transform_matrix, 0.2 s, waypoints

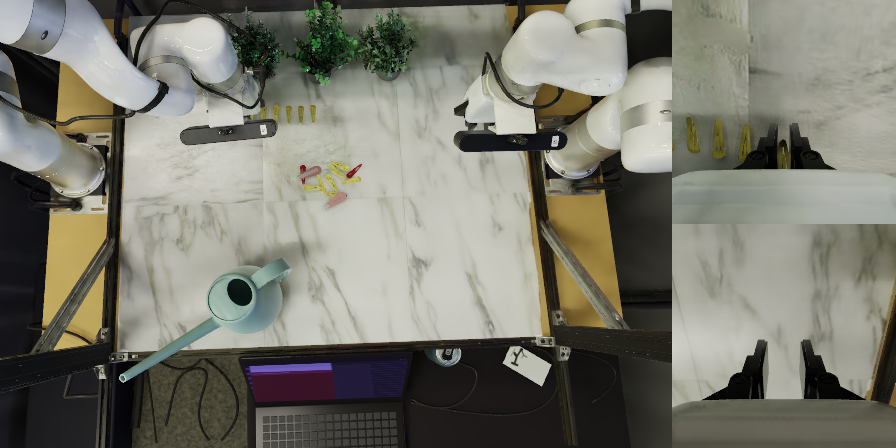R 31 -304 126, 0 0 -100, -1 -100 0, 25. L 97 177 42, 1 0 -100, -7 100 0, 9. Camera -310 -8 967, 17 -1 -98, -4 -100 0
right matrix: 1.000 -0.006 0.002 0.031 -0.006 -1.000 -0.003 -0.304 0.002 0.003 -1.000 0.126; gripper: 0.025
left matrix: -0.998 -0.065 0.006 0.097 -0.065 0.998 -0.002 0.177 -0.006 -0.002 -1.000 0.042; gripper: 0.009

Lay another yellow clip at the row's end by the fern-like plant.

right gripper: 0.024
left matrix: -0.999 0.033 -0.002 0.104 0.033 0.999 0.002 0.192 0.002 0.002 -1.000 0.027; gripper: 0.000
